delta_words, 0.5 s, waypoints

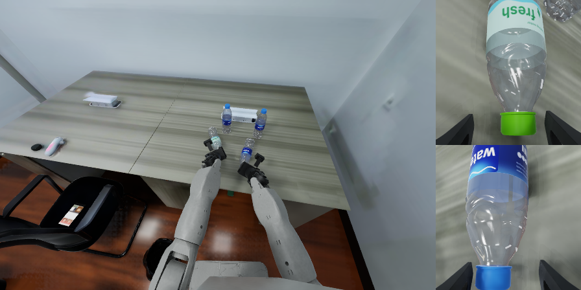R 151 721 431, -8 66 75, 86 43 -29, 55. L -10 720 532, 11 63 77, 89 -41 21, 59. Base. Camera 766, -1 77 64, 100 1 0

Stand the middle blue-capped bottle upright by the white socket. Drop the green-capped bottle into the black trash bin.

R left 14 down 11 away 5 cw 1 open 1 L right 7 down 12 away 6 ccw 1 open 1
